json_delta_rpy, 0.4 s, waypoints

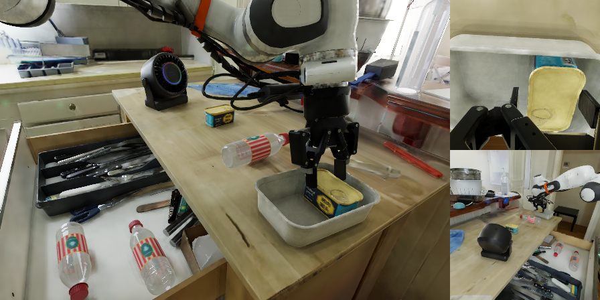R 597 -509 56, -13 -28 -95, 94 -34 -3, 67. Camera 192 -631 312, 65 59 -47, 69 -72 4

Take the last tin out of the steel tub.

{"arm": {"position": {"x": 2.2, "y": -12.0, "z": -23.6}, "rotation": {"roll": -0.3, "pitch": -1.4, "yaw": 0.3}}}
